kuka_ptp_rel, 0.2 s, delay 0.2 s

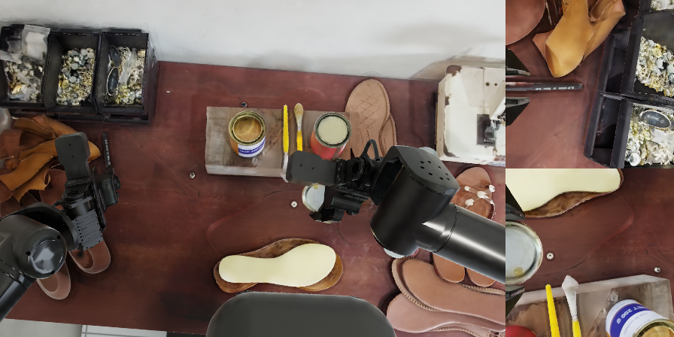R joints -41 -42 68 -123 -12 71 47, 352 -76 127, 0 34 -94, 100 -9 -3, 66. L joints 20 56 -12 -114 84 28 47, 379 360 69, 55 13 -82, 23 -97 0, 21. Camera 153 36 1114, 24 2 -97, 7 -100 0

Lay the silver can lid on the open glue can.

R: PTP_REL {A1 -5.20, A2 6.63, A3 1.06, A4 9.50, A5 0.09, A6 -0.81, A7 2.45}
R: GRIP(24.8)
L: GRIP(22.1)
